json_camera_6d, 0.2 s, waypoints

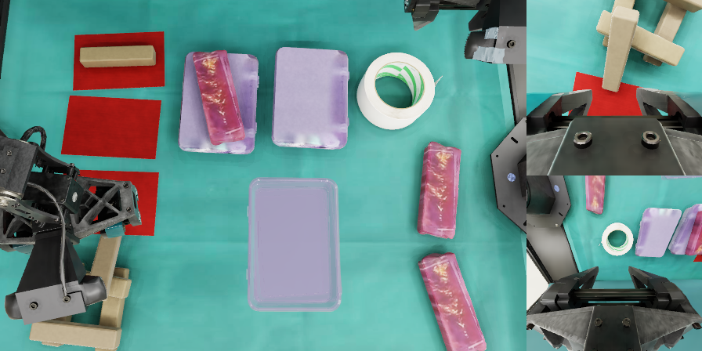R 229 -188 544, -2 21 98, -100 0 -2, 65. L -223 74 568, -4 38 93, -97 20 -12, 46. Camera 680, 3 -21 -98
{"right": {"position": [0.229, -0.188, 0.544], "rotation": [0.002, 0.978, -0.210, -1.000, -0.003, -0.022], "gripper": 0.065}, "left": {"position": [-0.223, 0.074, 0.568], "rotation": [0.226, 0.906, -0.357, -0.973, 0.195, -0.120], "gripper": 0.046}}

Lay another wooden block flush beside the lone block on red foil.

{"right": {"position": [0.229, -0.188, 0.544], "rotation": [0.001, 0.977, -0.212, -1.000, -0.003, -0.022], "gripper": 0.065}, "left": {"position": [-0.221, 0.077, 0.576], "rotation": [0.196, 0.840, -0.505, -0.979, 0.144, -0.141], "gripper": 0.047}}
